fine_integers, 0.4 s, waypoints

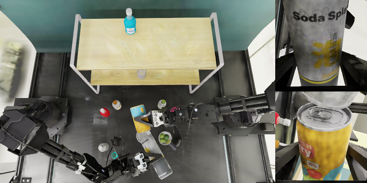R -37 -2 207, -11 98 -16, -23 13 96, 54. L -179 -68 207, 32 -94 -14, 23 -7 97, 50. Camera -117 -4 894, 27 2 -96, 0 -100 -2
-3687,-205,20669,-3839,23073,19897,5399,-17867,-6771,20674,16577,4430,1013,4953

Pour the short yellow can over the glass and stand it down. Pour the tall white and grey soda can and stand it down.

-3763,-599,20635,-3359,23215,20040,1373,-18150,-6658,20752,16540,4318,1139,588
